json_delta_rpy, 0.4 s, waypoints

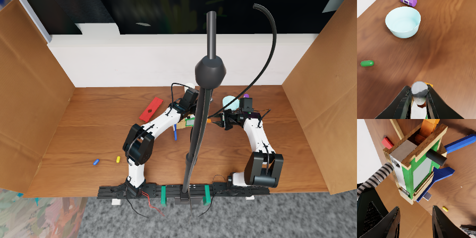R 324 -168 209, 41 68 -60, -75 -12 -65, 27. L 384 -128 220, 40 -71 -58, -88 -48 -1, 12. Camera -184 42 995, 55 -2 -84, -2 -100 1

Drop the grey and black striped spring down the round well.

{"right": {"position": {"x": -0.1, "y": 0.0, "z": 0.1}, "rotation": {"roll": 0.0, "pitch": 0.1, "yaw": 0.0}}, "left": {"position": {"x": -1.3, "y": 0.5, "z": -3.7}, "rotation": {"roll": 0.3, "pitch": 0.6, "yaw": -0.1}, "grip": 0.00}}
